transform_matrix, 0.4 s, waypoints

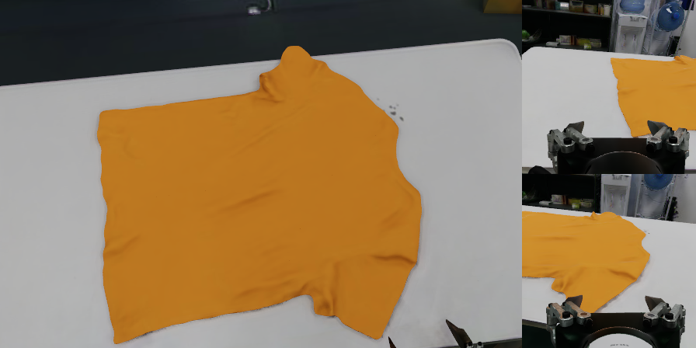R 354 -281 79, 86 10 -51, 15 -99 5, 90. L 354 230 91, 89 -9 -44, -5 -99 11, 90. Camera 99 -14 1076, 48 -6 -87, -12 -99 0
right matrix: 0.497 0.149 0.855 0.354 0.118 -0.988 0.103 -0.281 0.860 0.050 -0.508 0.079; gripper: 0.090
left matrix: 0.449 -0.048 0.892 0.354 0.076 -0.993 -0.091 0.230 0.891 0.109 -0.442 0.091; gripper: 0.090

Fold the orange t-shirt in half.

right matrix: 0.503 0.136 0.854 0.391 0.105 -0.990 0.096 -0.293 0.858 0.041 -0.512 0.078; gripper: 0.075
left matrix: 0.461 -0.039 0.887 0.389 0.069 -0.994 -0.080 0.223 0.885 0.098 -0.455 0.090; gripper: 0.076
